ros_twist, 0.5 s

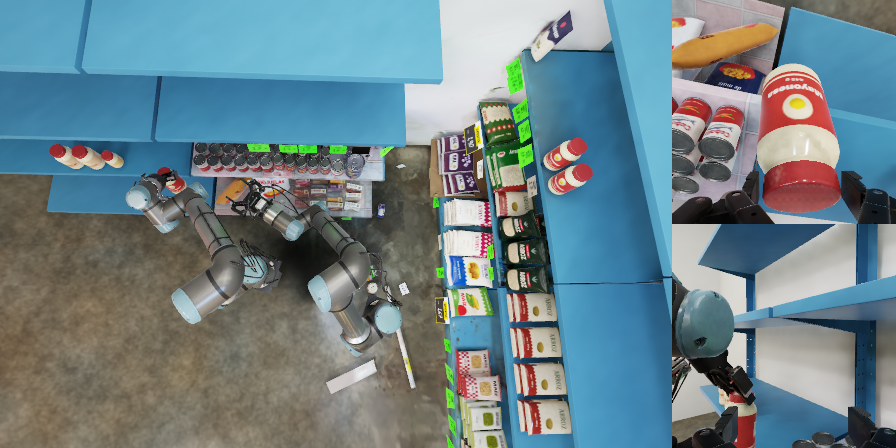R 272 463 275, 26 96 -1, 96 -26 0, 88. L 246 785 188, 51 28 -81, -54 84 -4, 69. Camera -18 -3 1656, 21 2 -98, 33 -94 5

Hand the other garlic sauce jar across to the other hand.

right_twist: {linear: {x: 0.000, y: 0.000, z: 0.000}, angular: {x: 0.00, y: 0.00, z: 0.00}}
right_gripper: {position: 0.088}
left_twist: {linear: {x: 0.008, y: 0.019, z: -0.023}, angular: {x: 0.09, y: -0.06, z: -0.16}}
left_gripper: {position: 0.029}
